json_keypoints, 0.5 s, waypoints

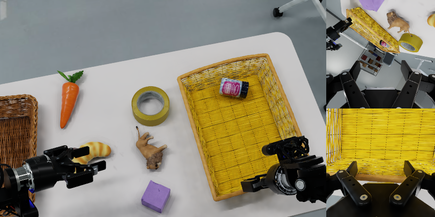R 308 -312 57, 30 13 -95, 12 -99 -9, 86. L 400 94 196, 25 -87 -42, 72 46 -51, 80. Camera 66 -1 1107, 42 -8 -90, -19 -98 0
{"right": {"points": [272.5, -326.8, 170.1, 301.9, -259.2, 61.5, 314.3, -364.2, 51.5]}, "left": {"points": [369.5, 198.4, 246.2, 436.1, 117.0, 169.8, 363.8, 71.0, 221.2]}}

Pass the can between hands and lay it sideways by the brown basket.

{"right": {"points": [417.3, -305.0, 158.4, 508.0, -258.9, 75.2, 490.5, -364.6, 66.9]}, "left": {"points": [369.7, 198.7, 246.2, 436.4, 117.3, 169.8, 363.9, 71.1, 221.5]}}
